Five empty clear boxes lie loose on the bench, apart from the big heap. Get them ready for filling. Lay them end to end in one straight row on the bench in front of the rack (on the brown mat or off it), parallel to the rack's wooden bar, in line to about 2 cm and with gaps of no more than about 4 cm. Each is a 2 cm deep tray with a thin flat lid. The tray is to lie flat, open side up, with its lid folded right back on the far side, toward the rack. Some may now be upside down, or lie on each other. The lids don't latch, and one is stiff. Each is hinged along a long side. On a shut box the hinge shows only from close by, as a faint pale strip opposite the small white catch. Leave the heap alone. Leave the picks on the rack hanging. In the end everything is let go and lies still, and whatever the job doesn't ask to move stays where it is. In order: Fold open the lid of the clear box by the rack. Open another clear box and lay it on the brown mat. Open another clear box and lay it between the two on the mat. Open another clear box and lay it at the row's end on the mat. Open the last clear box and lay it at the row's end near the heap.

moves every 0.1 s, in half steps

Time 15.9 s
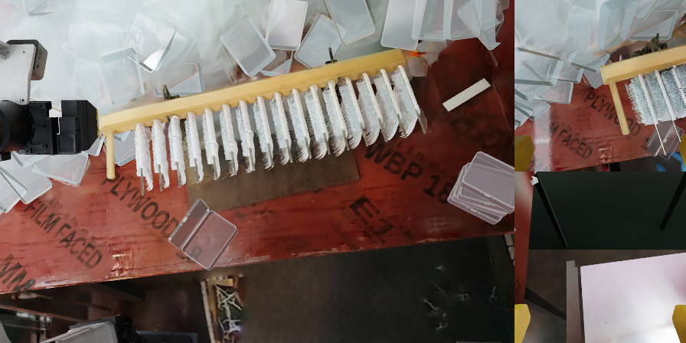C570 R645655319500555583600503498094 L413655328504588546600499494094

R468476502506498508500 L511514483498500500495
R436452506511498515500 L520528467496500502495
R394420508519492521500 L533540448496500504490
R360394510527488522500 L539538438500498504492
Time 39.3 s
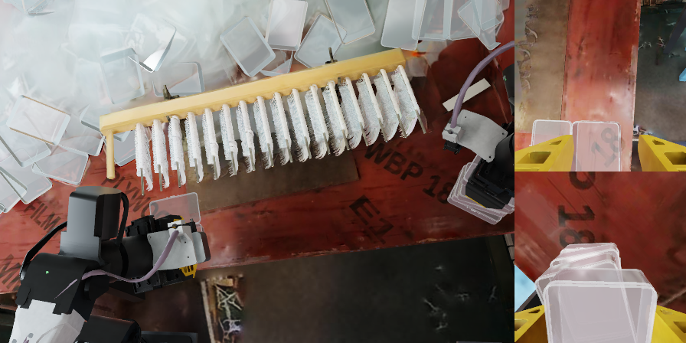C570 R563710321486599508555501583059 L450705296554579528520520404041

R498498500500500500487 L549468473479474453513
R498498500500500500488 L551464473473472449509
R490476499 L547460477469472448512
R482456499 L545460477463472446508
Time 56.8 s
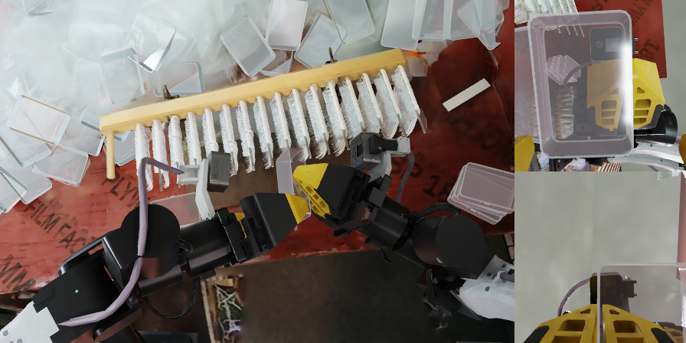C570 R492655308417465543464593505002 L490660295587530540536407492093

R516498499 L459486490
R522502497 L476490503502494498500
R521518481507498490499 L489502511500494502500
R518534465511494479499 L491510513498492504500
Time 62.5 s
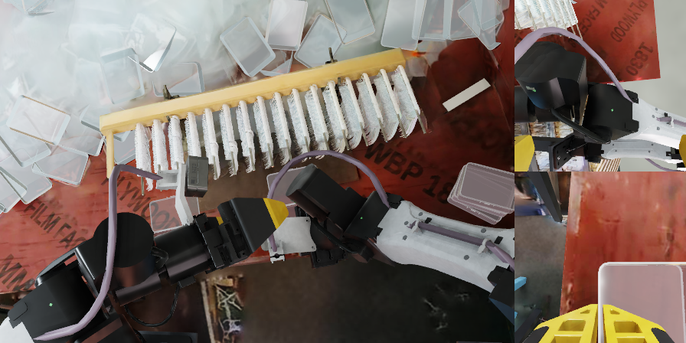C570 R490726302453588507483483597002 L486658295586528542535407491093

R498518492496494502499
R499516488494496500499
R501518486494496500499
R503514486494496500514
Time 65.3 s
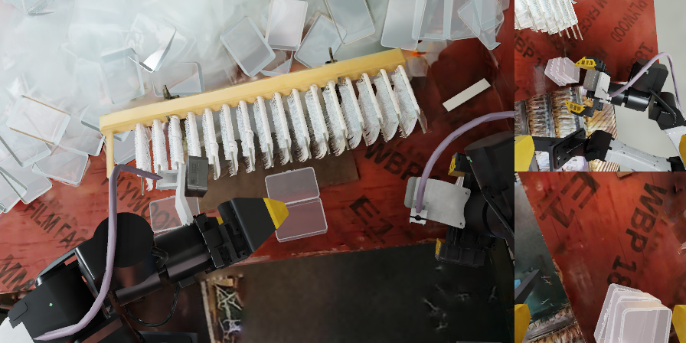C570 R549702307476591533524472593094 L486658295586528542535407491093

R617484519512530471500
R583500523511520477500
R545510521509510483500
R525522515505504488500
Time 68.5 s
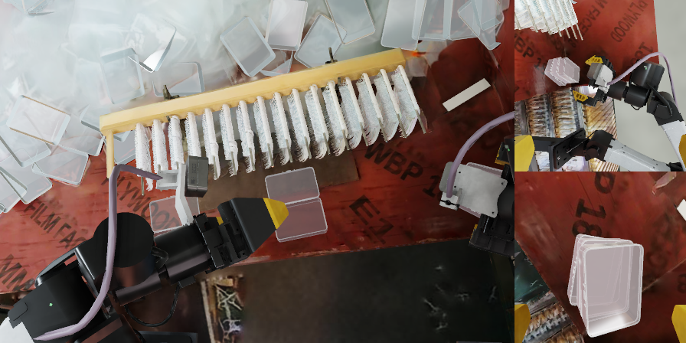C570 R562704311491591540532465588094 L486658295586528542535407491093

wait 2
R500504506490498503500
R503510514480498505500
R502512530468498508500
R494506542465496514500
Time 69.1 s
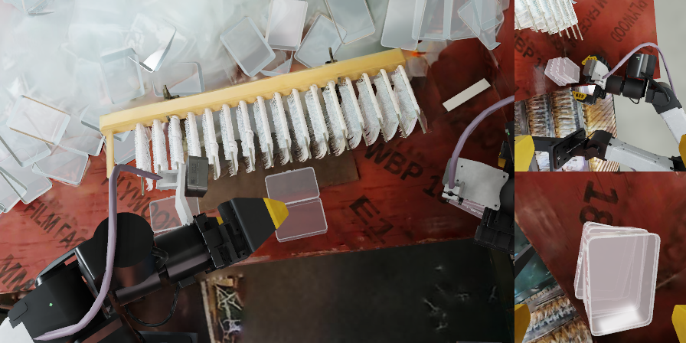C570 R564707312493597525533478592094 L486658295586528542535407491093

R489506547465496518500
R489510545465496520500
R484518537475496517500
R482526531487496515500
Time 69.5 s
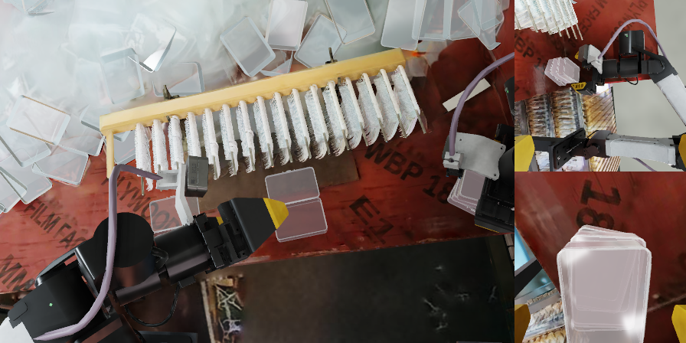C570 R565711316489599505533499594094 L486658295586528542535407491093

R479530519497498512500
R481528519501498510500
R485522511500500508500
R486518501496500508500
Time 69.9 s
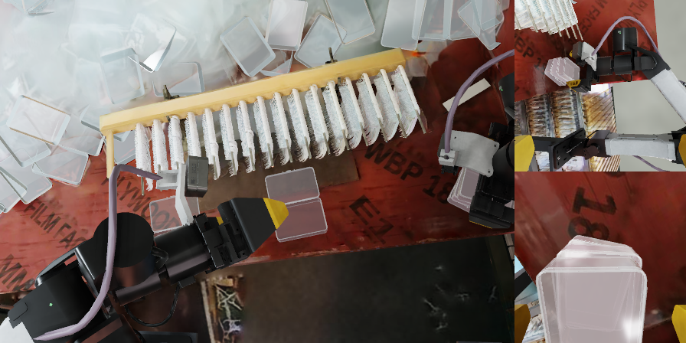C570 R564715319487599505533499594094 L486658295586528542535407491093

R486510501496500508500
R486506503498500508500
R486506503498500506500
R488506503498500506500
R488506503498500506500
R488506503498500506500
R488506503498500506500
R488506503498500506500
R488506503498500506500
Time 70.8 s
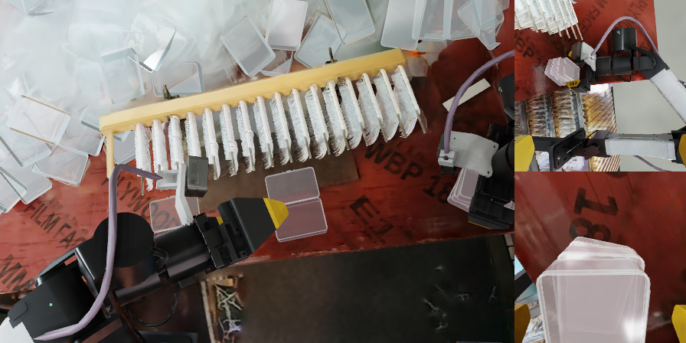C570 R563715319486599505533500594094 L486658295586528542535407491093

R490504503498500506500
R492502500
R496500502
hold
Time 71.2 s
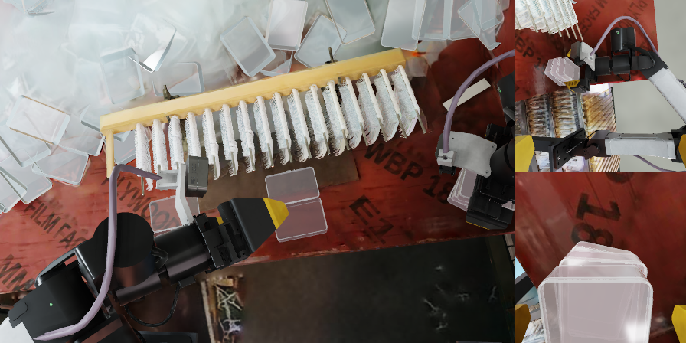C570 R563716319485599504533501594094 L486658295586528542535407491093

hold
hold
R498500502500500500460 L498502500501506490500
R498500502500500500460 L494504502501510480500
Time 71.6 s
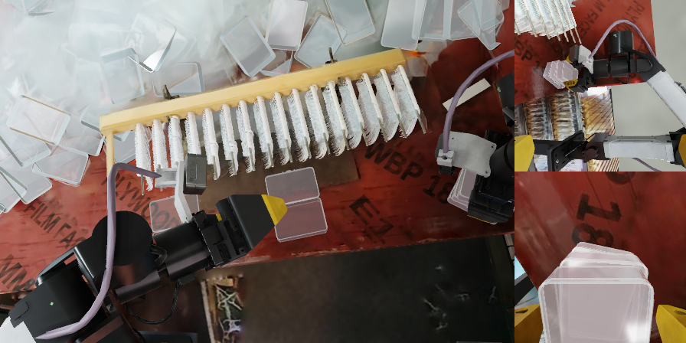C570 R562716319484599504533502594073 L485657296586527543533406491093

R498500502500500500473 L488514499503518474500
R500498502500500500487 L485518487502526470500
R500498502502500500487 L485518477505530474500
R500498502502500500488 L486522469505532480500
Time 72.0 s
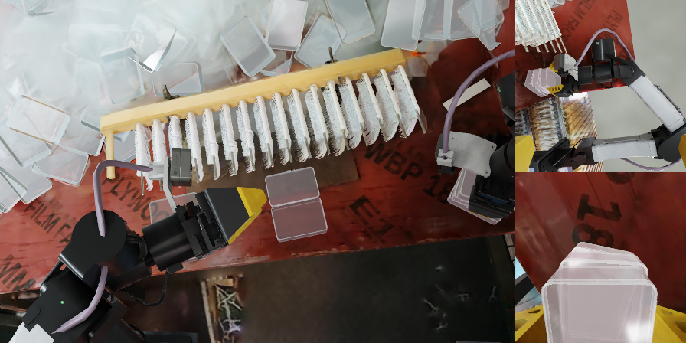C570 R562716319484599504533502594059 L481659300591508541516403484093

R498474506512500501490 L496518468501528488500
R499452510520500503490 L502512470500522494500
R486428507531506508490 L507504474498516496500
R472414502535510516490 L503504482500510498500
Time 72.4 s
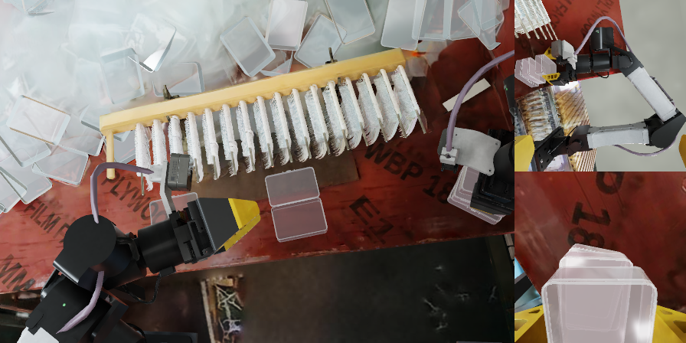C570 R562710320482597514533493594059 L481660297594504533511402482093

R437424482526522535490 L503504488500508498500
R404438463513534553490 L501504490500506498500
R381448451498542570490 L502504492
R373446447489546581490 L502506492
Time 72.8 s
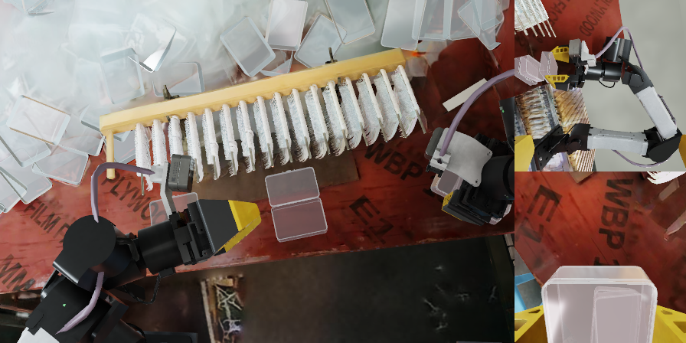C570 R547700316462588529547492588059 L481660296595504532510402482093

R375442449479548585490 L502504492
R379440449471546588490 L502504494
R387438454461542588490 L502504494
R393438456453538589490 L502504492
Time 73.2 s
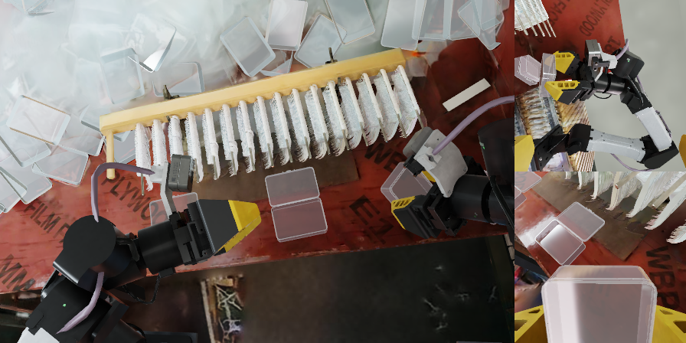C570 R527691311433566535560520577059 L481660296595504532510402482093

R402436461445532587490 L502504492
R408434463437526586490 L502504492
R416432471433518584490 L502504494
R421430476429512582490 L502504494
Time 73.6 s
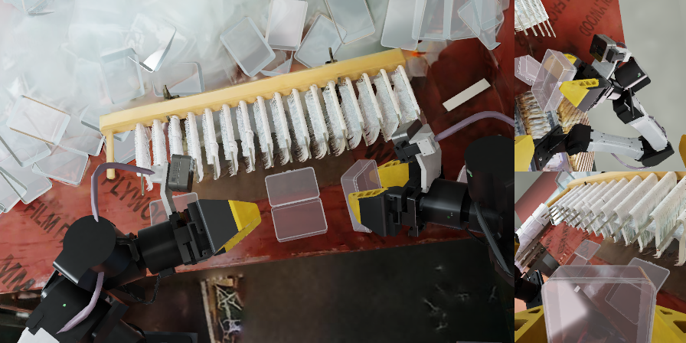C570 R511678309412534533548559565059 L481660296595504532510402482093

R425432482424506578490 L502504494
R429438488418500573490 L502504492
R438442494418494567490 L502504494
R446444497419490563490 L502504494
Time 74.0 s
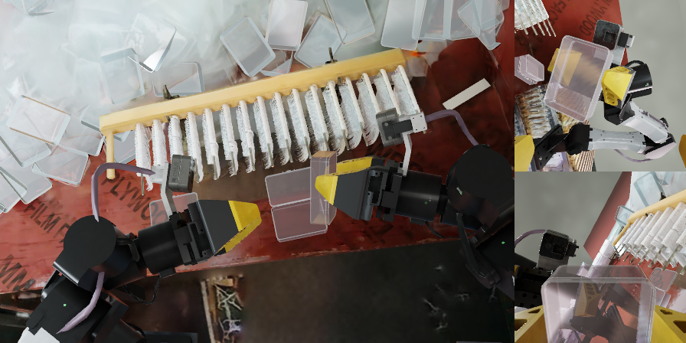C570 R499664309403502526514588546059 L481660296595504532510402482093

R458458498429490548490 L502504494
R470470500438490538490 L502504494
R484480501457494522490 L500504494
R492486502473498514490 L502502494
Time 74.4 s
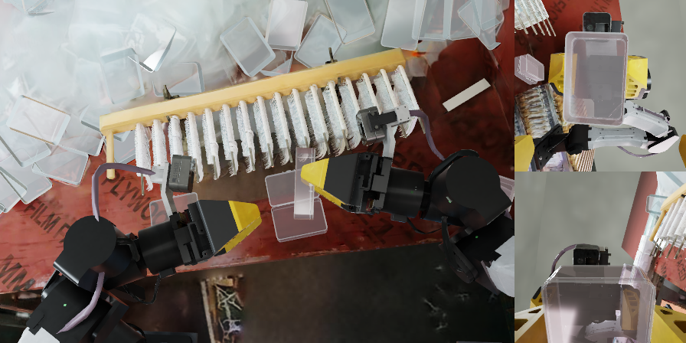C570 R494661308403490521495597522059 L481660296595504532510402482093

R496488502484500507490 L502502494
R498488502492502504490 L500502494
R498488502 L500502494
R498488502 L502502494
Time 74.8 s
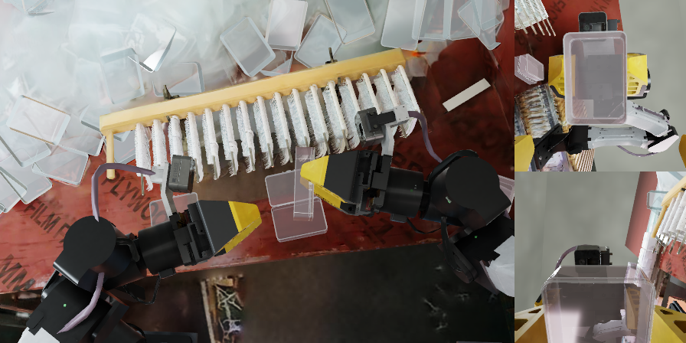C570 R494660308403490521494598517059 L481660296595503532510402482093

R498488502 L502504496
R498488504 L502504496
R498488504 L500504496
R498488504 L500504496
R498488504 L502504496
R498488504 L502504496
R498488504 L502504496
R500488504 L502504496
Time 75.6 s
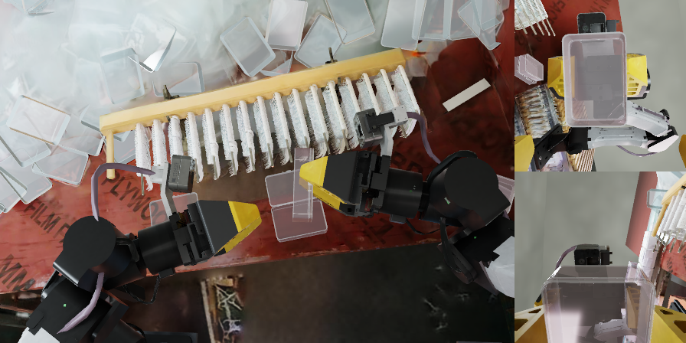C570 R493661308403490521494598516059 L481660296595503532509402482093

R500488506 L502504496
R500488506 L502504496
R500488504 L502502496
R500488504 L500500496
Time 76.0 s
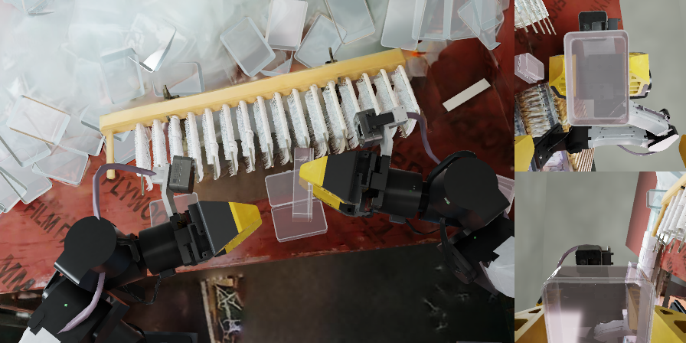C570 R493661308403490521494599516059 L481660296595503531509402482093

R500488504
R500488506
R502488506
R500488504
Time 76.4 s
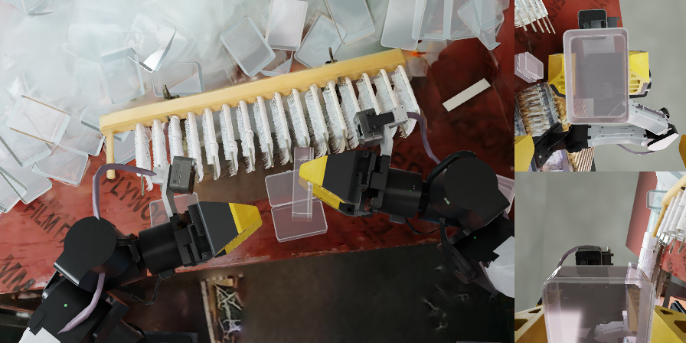C570 R493660308403490521493598516059 L481660295595503531509402482093

R500488504
R500488504
R500488504
R500488502 L510506503498502498500
R500488502 L518510507498502494500
R502490502 L531516512493502490500
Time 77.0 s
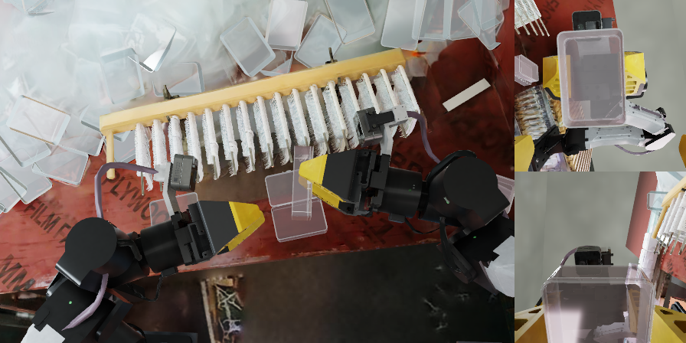C570 R493660309403490522493598516059 L482660296596499530505402480093

R502490502 L537524514489502491500
R502490502 L543522518488500495500
R502490502 L543516522490496499500
R502490502 L539508520492494500500
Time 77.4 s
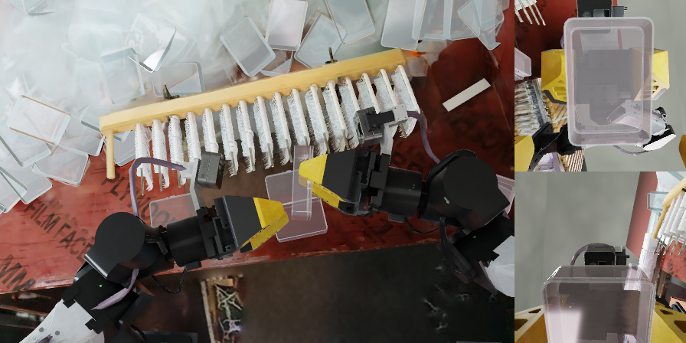C570 R493660309403490522493598516059 L489663297597498526502401484093

R502492500 L533498520496492500500
R502494500 L519484517502492498500
R502494500 L511478513504494496500
R502494500 L507478512504494496500
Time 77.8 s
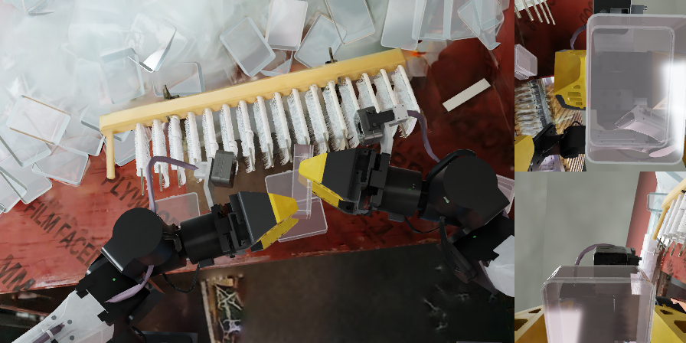C570 R493660309403490522493599516059 L492666298596501527504401487093

R502494498 L507478510504496496500
R502494498 L505478510504496496500
R502494498 L504478508504496498500
R502494498 L504478508504496498500
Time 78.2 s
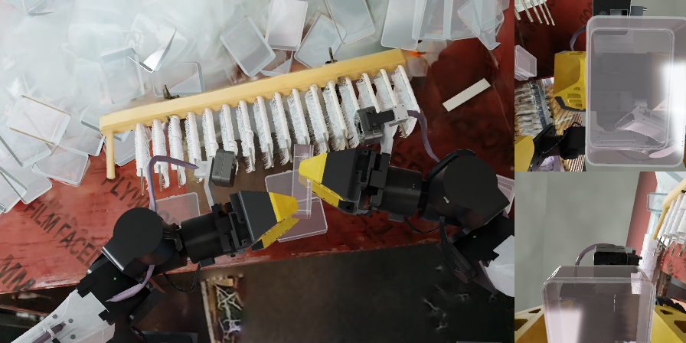C570 R493660309403490522493598516059 L492666299596500527504401487093

R502494498 L504478508504496496500
R502494498 L504478508504496496500
R502494498 L504478508
R502494498 L504480508
R500496498 L504480508
R500496498 L504480508
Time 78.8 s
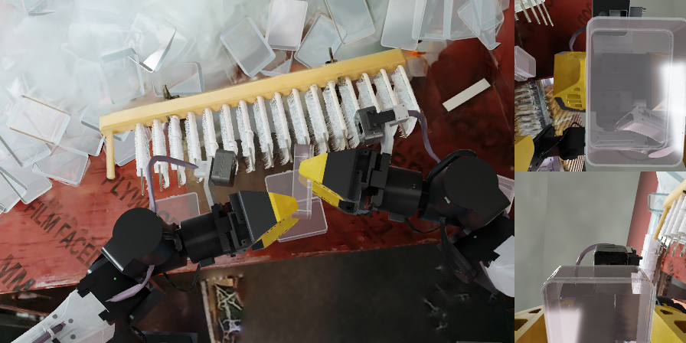C570 R493659309403490522493598516058 L492666299596500527504401486093

L504482508
L504482508
L504482508
L504482508
L504482508
L504482508
L502484506
L502488502
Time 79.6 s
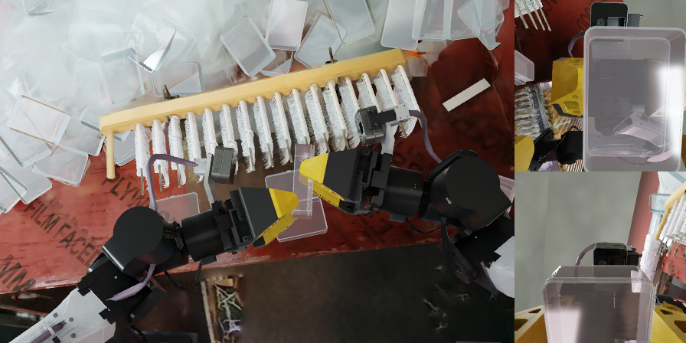C570 R494659309403489522493598517059 L493665300596499529503401486093

L502490500
L502490498
L502490498
L502490498
L502486498502500500500
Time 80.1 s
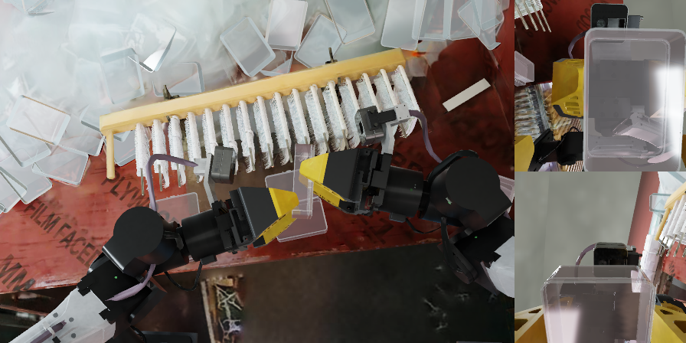C570 R494659309403489522493598517058 L493664300596499529503401486093

L502480498504500502500
L502478498
L500476496508500504500
L498480496508500502500
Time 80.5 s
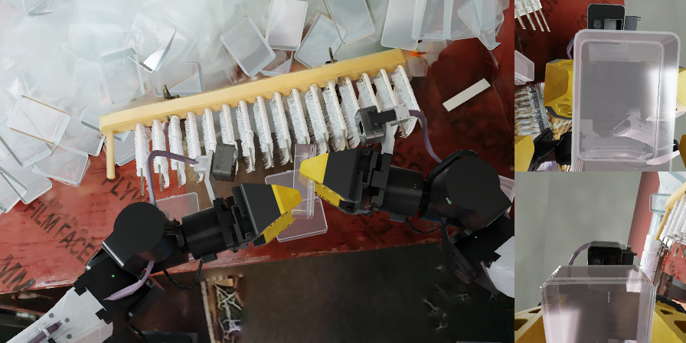C570 R494659309403489522493598517058 L493663300596501530505401487093

L498484496510500501500
L498488496508500500500
L498490496506500500500
L498492496506500500500
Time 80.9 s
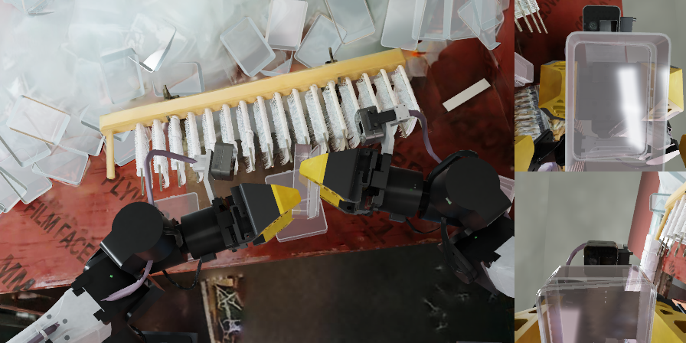C570 R494659309403489522493598517058 L493662300595501530505401486094

L500492496506500500500
L500492496506500500500
L500492496506502500500
L498492498506502500500
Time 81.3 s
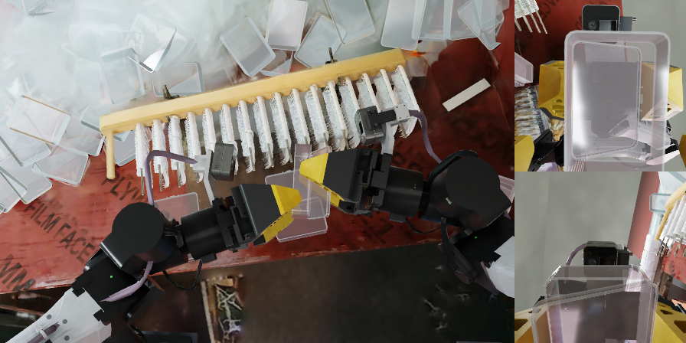C570 R494659309403489522493598517058 L493662300595501530505401486094

L498494498
L498492498
L500494496
L500492496506500500500
L498494498
L498492498
L498492498506502502500
L498492498
L498492496506502500500
L498494496506502500500
L498496496
L498496498
L498496498
L498496496
L500496496
L498496496
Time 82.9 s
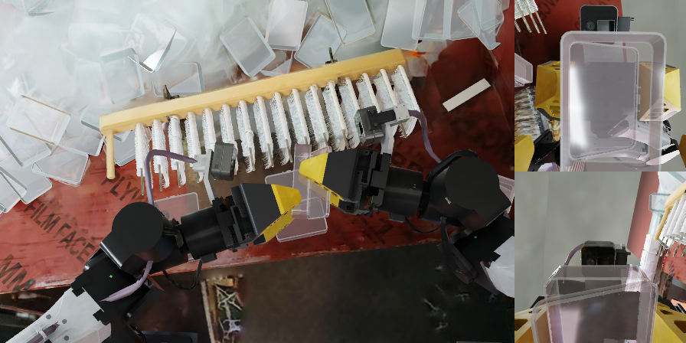C570 R493659309403489522493598517058 L493662300595501530505401486094

L498496498506500500460
L498496498506500500460
L498496498506500500478
L498500496504502502492
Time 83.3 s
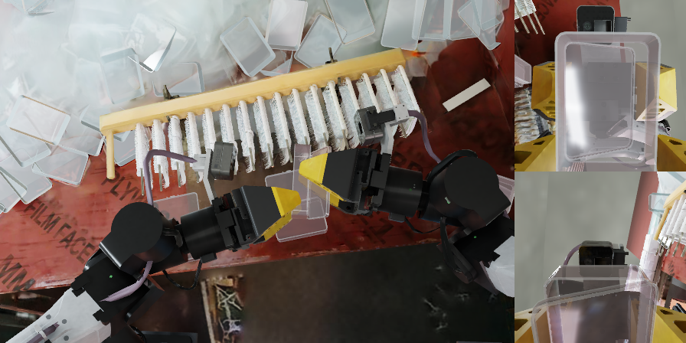C570 R493659309403489522493598517058 L493661300595500530505401486059

L498500496504502502492
L498498496504502502492
L498498498504500502487
hold
hold
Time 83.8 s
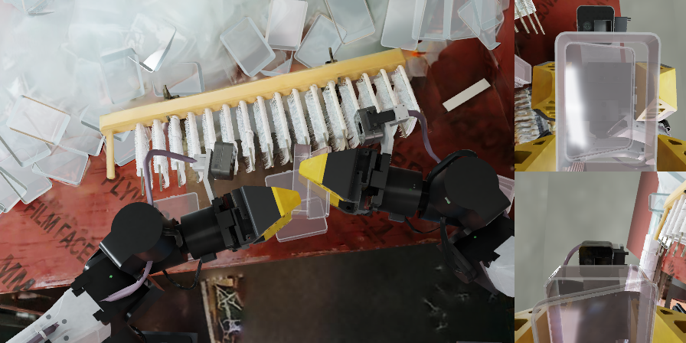C570 R493659309403489522493598517058 L493661300595500530505401486059

L498498496
L498498496
hold
hold
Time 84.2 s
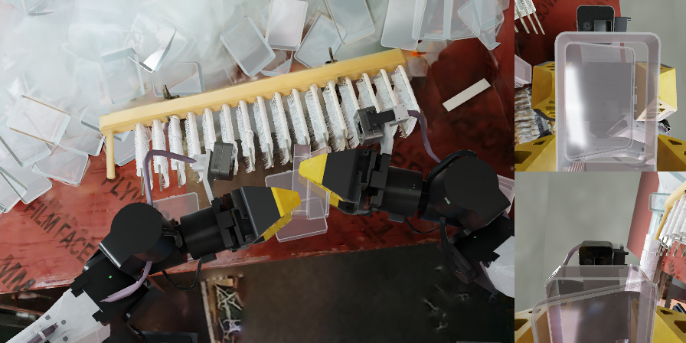C570 R493659309403489522493598517058 L493661300595500530505401485059

R502500502500500500514
hold
R504500502500500500527
R504500500500500500517
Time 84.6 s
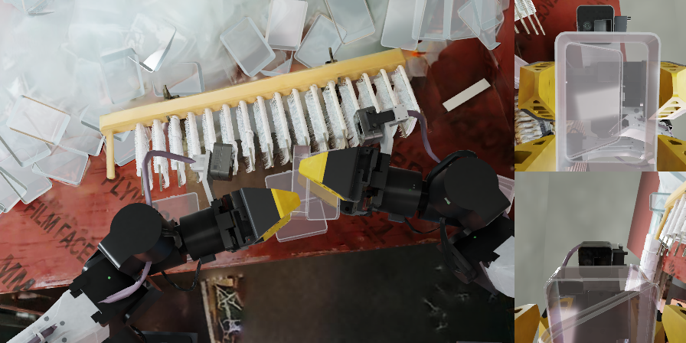C570 R493659309403489522493598517084 L493661300595501530506402484059

R508502500500500500514
R512502497500500500506
R540506492
R567510486
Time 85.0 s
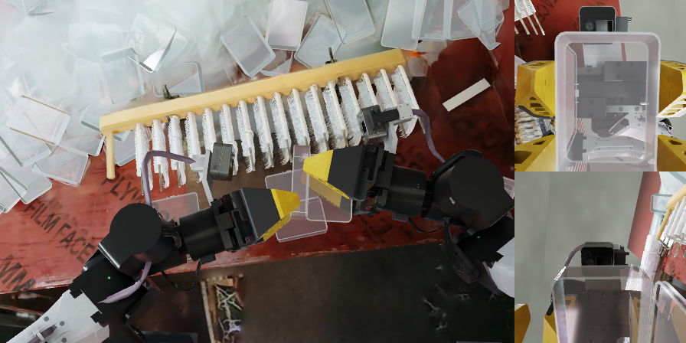C570 R496658309403488523492598518094 L493661300595501530506402483059

R587518477498500500500 L500498500
R587524471494498500500 L502494500
R562524466485504513460 L508486498497490512490
R538518464477508523460 L516478495495482522490
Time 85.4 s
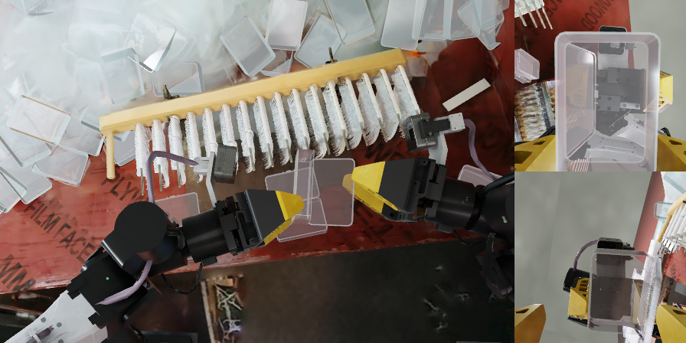C570 R509657305405482525487597522063 L494662298595508530512401488059

R524516469466512532460 L512476503496472532490
R523514479458518536478 L505486518496464538490
R522512493462518532490 L497496526500466530490
R520514505467516524500 L496500530503472520490
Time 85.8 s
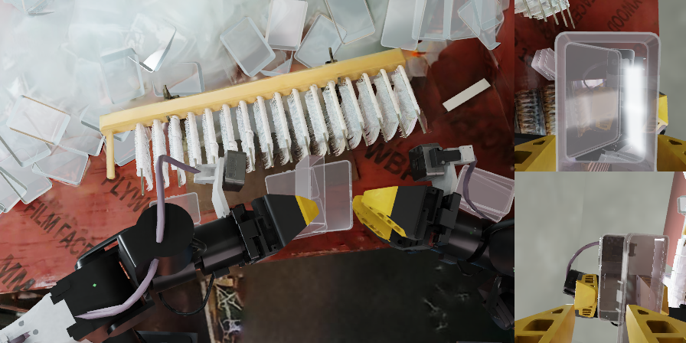C570 R511657299409470530472595513033 L496660296589526537531405494058

R517516513475514513500 L493504526503480510490
R511522513480510505500 L497504518502488506490
R509520510486506503500 L501502512502494504490
R506520506488504501500 L502502508
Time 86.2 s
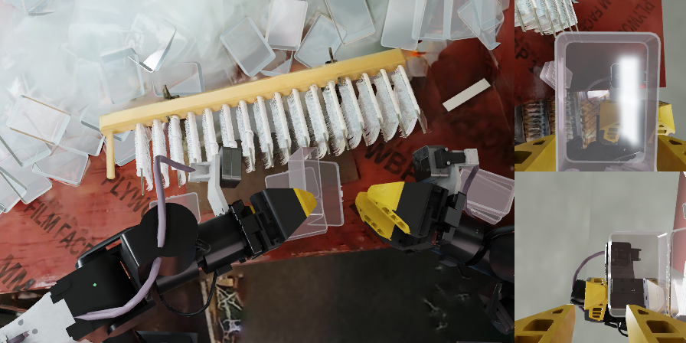C570 R512656300413466535467594509033 L495661299585529544535406495058

R506524504490504499500 L502502506
R504524504490504499500 L502504506
R504524504490504497500 L502504506
R504524504490504497500 L502504506
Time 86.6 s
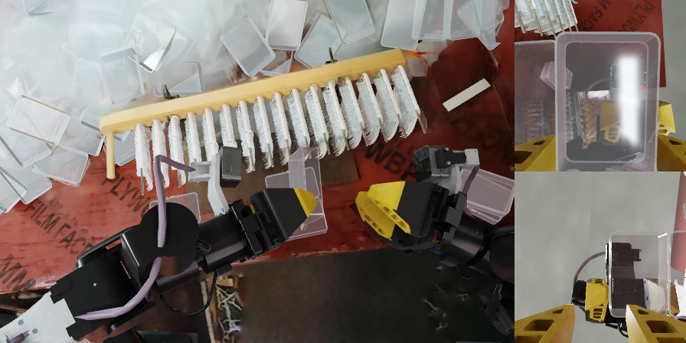C570 R512656300413466536466594508033 L495661299585529544535406494058

R504524502490504499500 L502504506
R504522502492504498500 L502504506
R504522502492502498500 L502502504
R504520502492502498500
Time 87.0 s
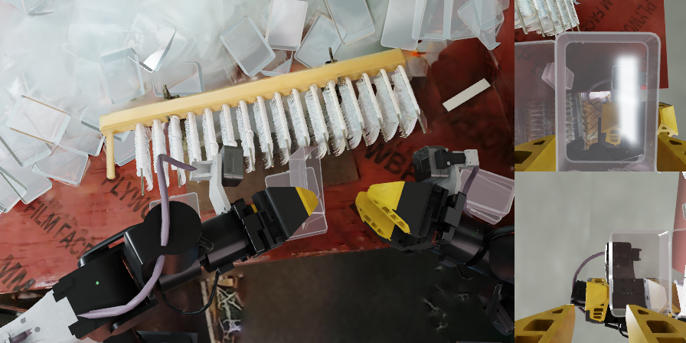C570 R512656300413466536466594508033 L495661299585530544536407495058

R504522502492502498500
R504522504492502498500
R504524504492502496500
R504526504490502497500
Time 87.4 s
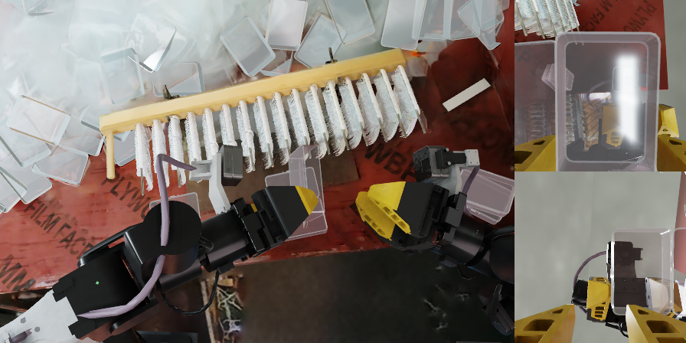C570 R512656300413465536466594508033 L495661299584530545536407495058

R504524504490502497500
R504524502490502497500
R504524502490502497500
R504522502492502496500
R504522504492502498500
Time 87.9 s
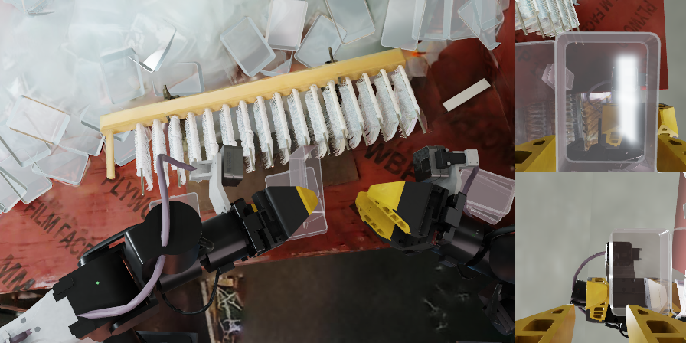C570 R512656300413466536466594508033 L495661299584530545536407495058

R504522502492502498500
R504524504492502496500
R504524504492502496500
R504524504492502496500
R485522511490502499500
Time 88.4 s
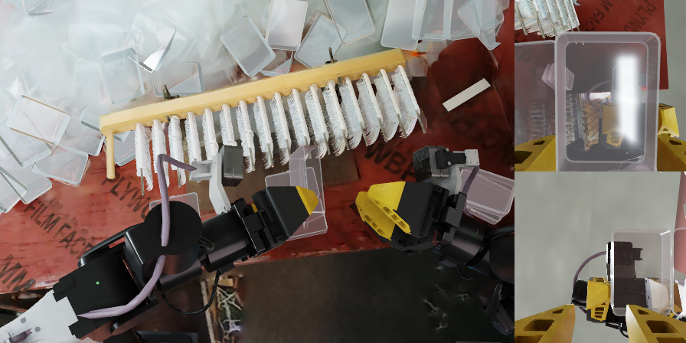C570 R512656300413466536466594508033 L495661299584530545536407495058

R467520518490502501500
R446514529490504505500
R434500538494508508500
R440496541494510506500
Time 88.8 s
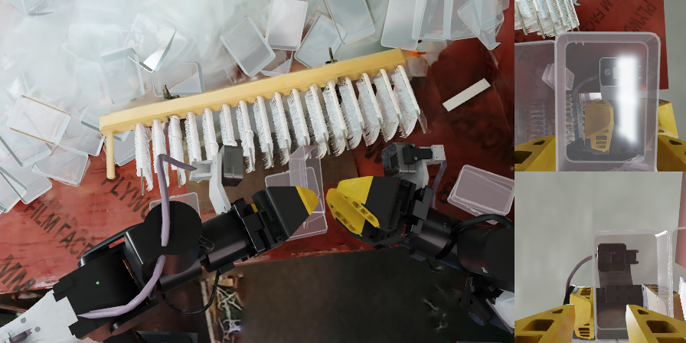C570 R502657303413465535464593504033 L495661299584530545536407495058

R452496539496512504500
R466490532498512502500
R470492528500510500500
R481498521498508498500
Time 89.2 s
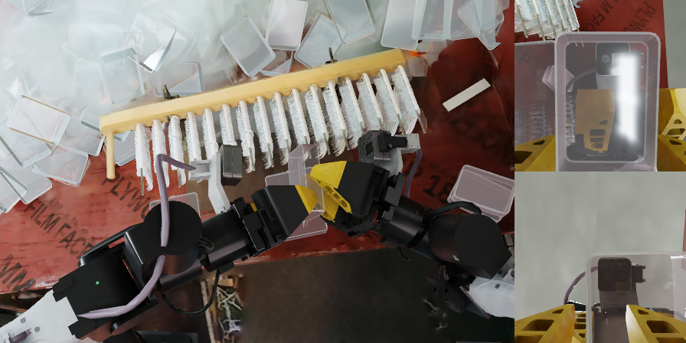C570 R496654307415462537461592505033 L495661300584530546536407495058

R489508517498506496500
R492508508 L502504494
R492508506 L502504494
R492508506498504496495 L504504494
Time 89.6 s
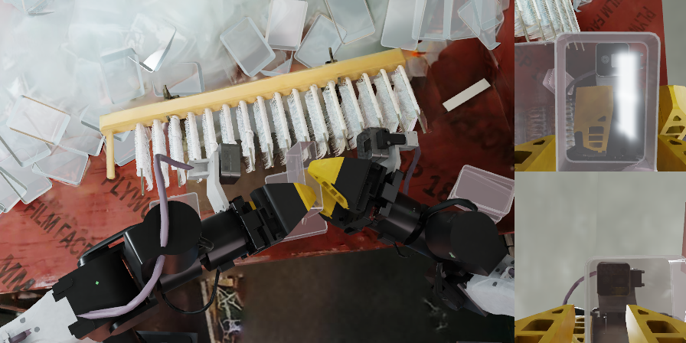C570 R495654307415463538462592505031 L495661300583530547536407495058

R492508504498502496495 L504502494
R494506504 L504504494
R494504504 L502504494
R496504504 L502504494
R494506504 L504504494
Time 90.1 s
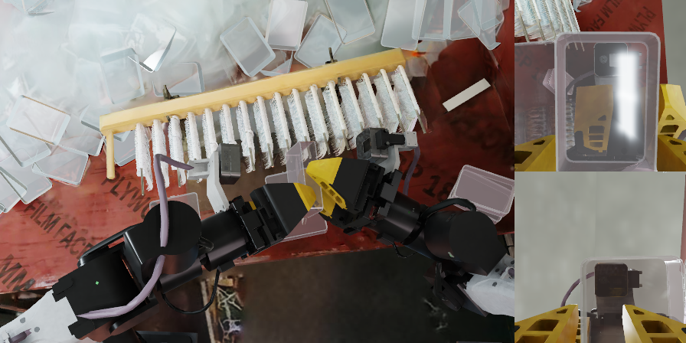C570 R495654308415463538462592504028 L495661300583530547536407495058

R496506502500502498472 L504504494
R496506502500502498472 L502504494
R496510502498502496492 L504500492498506498490
R494514500 L506496492498506496490
